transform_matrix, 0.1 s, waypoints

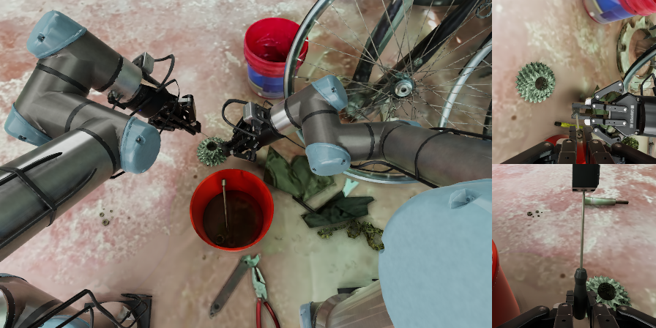R 429 20 110, 0 70 -71, 100 0 -1, 18. L 431 96 216, -1 -55 -83, 1 -83 55, 11. Camera 78 5 765, 42 -4 -91, -5 -100 2
right matrix: 0.004 1.000 -0.004 0.429 0.710 0.001 0.704 0.020 0.704 -0.006 -0.710 0.110; gripper: 0.018
left matrix: 1.000 0.006 -0.014 0.431 -0.003 -0.832 -0.555 0.096 -0.015 0.555 -0.832 0.216; gripper: 0.011

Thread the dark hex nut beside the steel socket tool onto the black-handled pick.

right matrix: 0.000 1.000 -0.002 0.429 0.711 0.002 0.703 0.020 0.703 -0.001 -0.711 0.110; gripper: 0.000
left matrix: 1.000 -0.001 -0.014 0.431 -0.009 -0.828 -0.561 0.093 -0.011 0.561 -0.828 0.211; gripper: 0.000
